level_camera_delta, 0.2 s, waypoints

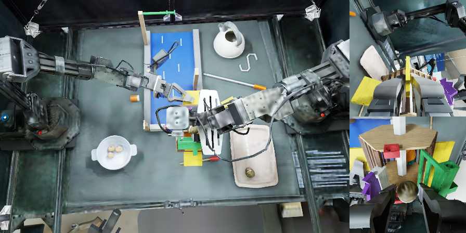R 46 687 194, -38 92 12, 2 14 -99, 31. L 39 751 302, 96 8 -26, 1 -96 -28, 6. Camera 970, -1 95 32, 100 1 0

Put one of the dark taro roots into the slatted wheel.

R500495500499499502489 L500500500500500500494
